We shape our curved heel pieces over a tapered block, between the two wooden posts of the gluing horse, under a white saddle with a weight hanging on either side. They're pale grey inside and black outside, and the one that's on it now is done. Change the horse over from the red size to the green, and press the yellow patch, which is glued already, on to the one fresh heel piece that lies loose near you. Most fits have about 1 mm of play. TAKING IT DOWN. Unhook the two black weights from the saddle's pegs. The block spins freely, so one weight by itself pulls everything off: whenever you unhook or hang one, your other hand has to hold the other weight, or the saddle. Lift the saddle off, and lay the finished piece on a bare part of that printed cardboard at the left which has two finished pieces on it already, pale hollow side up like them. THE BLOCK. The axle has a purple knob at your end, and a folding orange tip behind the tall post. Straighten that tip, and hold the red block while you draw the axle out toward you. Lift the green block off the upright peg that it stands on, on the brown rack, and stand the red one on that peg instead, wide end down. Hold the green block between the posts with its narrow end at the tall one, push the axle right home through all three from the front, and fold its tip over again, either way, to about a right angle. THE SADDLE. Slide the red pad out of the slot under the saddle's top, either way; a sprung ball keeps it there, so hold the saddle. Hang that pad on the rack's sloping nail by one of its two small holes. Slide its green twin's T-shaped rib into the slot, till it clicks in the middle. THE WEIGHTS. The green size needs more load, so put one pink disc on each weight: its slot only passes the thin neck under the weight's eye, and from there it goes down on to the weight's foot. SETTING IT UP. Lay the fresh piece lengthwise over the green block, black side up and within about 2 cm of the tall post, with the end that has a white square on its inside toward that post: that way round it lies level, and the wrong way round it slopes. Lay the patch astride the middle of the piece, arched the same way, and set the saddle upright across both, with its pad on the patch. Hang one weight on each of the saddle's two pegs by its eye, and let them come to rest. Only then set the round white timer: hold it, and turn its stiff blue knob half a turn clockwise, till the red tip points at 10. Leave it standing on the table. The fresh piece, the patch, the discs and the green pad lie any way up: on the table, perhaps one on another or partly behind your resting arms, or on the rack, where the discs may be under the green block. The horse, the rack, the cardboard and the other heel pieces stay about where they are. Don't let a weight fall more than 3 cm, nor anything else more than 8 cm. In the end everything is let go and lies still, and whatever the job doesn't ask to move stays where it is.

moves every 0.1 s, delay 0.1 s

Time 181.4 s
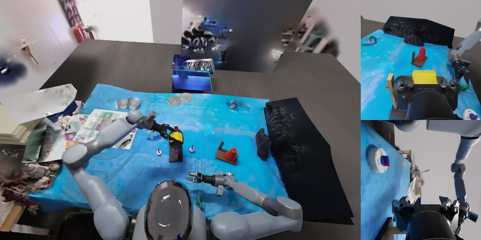C552 R517770343401500517501400500088e635714276 L506737398580560497504489401072e388686331

L500503508504502502490
L499503507503501503490
L499503507503501503490
L499502506503501502490
Re500495505 L498503506503501502490e504491502
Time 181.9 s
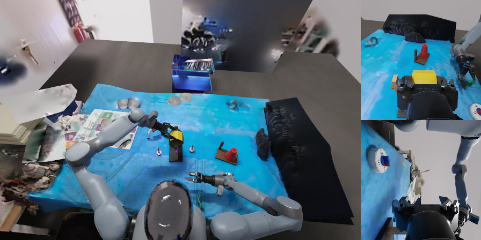C552 R517770343401500517500400500088e635714277 L506738402578563498502495400072e391684333

Re500495505 L498503505502501502490e503491501
L499501503
L499500502
L498501501
hold
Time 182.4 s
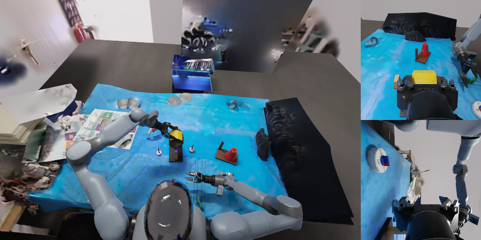C552 R517770343401499517501400500088e635713278 L506739402577564499501497400072e392683334

hold
hold
hold
hold
hold
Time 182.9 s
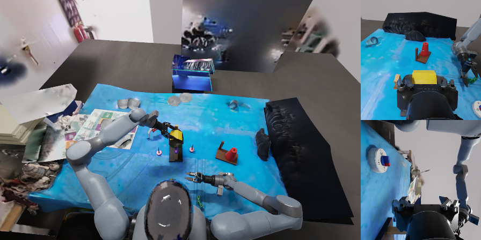C552 R517770343401500517500400500088e635713278 L506739403577564499501497400072e392683334

L500505500501501498490
L500509500502501497490
L499511501501501498490
L500508500500501498490
L501507500
L501507499500501499490
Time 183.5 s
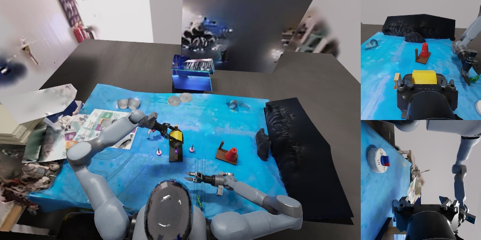C552 R517770343401500517501400500088e635713278 L506743403579561498499499400072e391685334

L501505500
L500506500
L500507499
L500506499
L500504500500500500515
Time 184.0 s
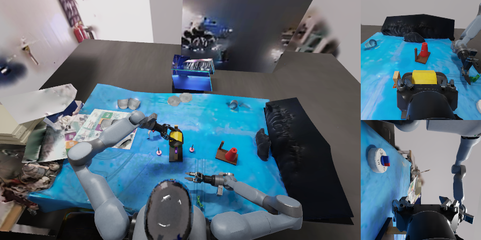C552 R517770343401500517501400500088e635713278 L506745403579561498498499400072e391686334

L501502500500500499515
L500502500500499499512
hold
hold
hold
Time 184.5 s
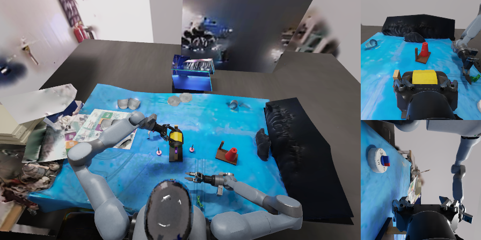C552 R517770343401500517501400500088e635713278 L506745403580560499498500400085e391687333

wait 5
L499491500
L499482500
L487473502
L475470503
L468487513501496499460
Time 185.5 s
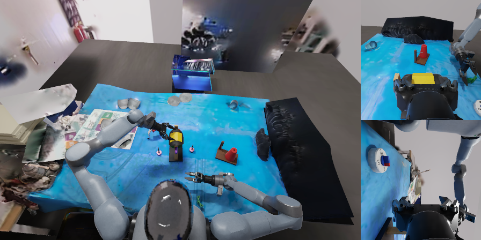C552 R517770343401500517501400500088e635713278 L501737403580560498498499400085e389686331

L471504521502493498460
L472515521501492498463e488518491
L474519521500492498482e490520493
L476519522501492497493
L477521523501492497500
